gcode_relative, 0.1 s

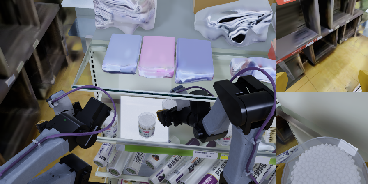R 348 -39 55, 69 58 -44, 64 -77 -1, 83. L 162 316 178, 60 73 -33, 76 -64 -4, 82. Camera -354 -2 846, 69 8 -71, 12 -99 0

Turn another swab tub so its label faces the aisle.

T1 G91 G1 X0.0 Y0.0 Z0.0 A0.0 B0.0 C0.0 S48.8
T2 G91 G1 X0.0 Y0.0 Z0.0 A0.0 B0.0 C0.0 S83.6
